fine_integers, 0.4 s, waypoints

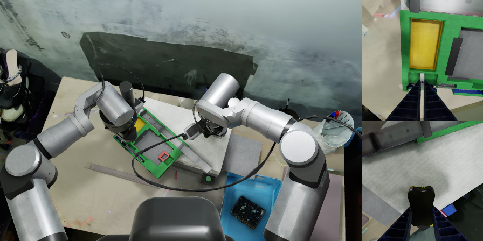R 451 -154 181, 0 0 -100, 85 52 0, 33. L 429 158 156, 0 0 -100, -61 -80 0, 7. Camera 76 -23 1221, 36 -2 -93, -2 -100 2
45098,-15391,18110,15289,27380,-3,3305,42865,15795,15562,29751,-10049,7,689

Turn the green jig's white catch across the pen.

45106,-15395,18109,15294,27376,1,0,42681,15756,15363,29437,-10878,-55,2189
